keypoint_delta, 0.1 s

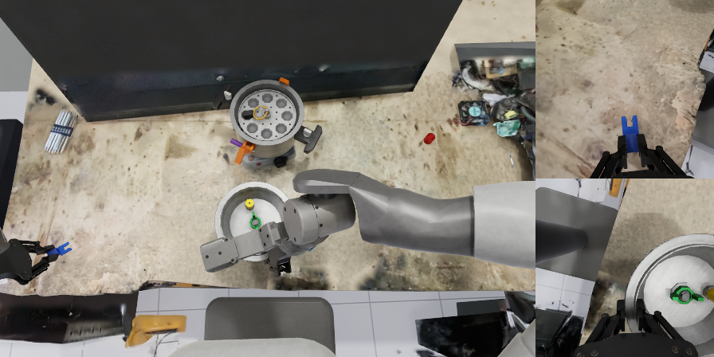R -3 716 108, -26 96 -5, -31 -4 95, 13. L -445 784 123, 60 70 37, 53 0 -85, 14. Camera 849, 0 94 34, 100 0 0

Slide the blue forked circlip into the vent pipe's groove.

R510474523490499527494496500 L500500500493500511507500488
